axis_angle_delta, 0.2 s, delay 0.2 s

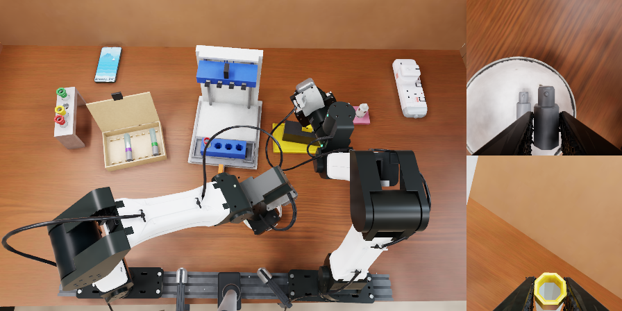R 479 -202 168, 96 25 -14, 29 -84 46, 17. L 163 -100 92, 12 -38 -92, -86 -50 9, 16. Camera -44 -21 886, 41 1 -91, 1 -100 0

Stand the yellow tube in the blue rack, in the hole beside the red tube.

right position: -0.1 0.3 0.0; rotation: 0.33 0.27 0.91 0.6; gripper: 0.0
left position: 0.5 1.7 -5.0; rotation: 0.82 -0.57 0.09 5.8; gripper: 0.0
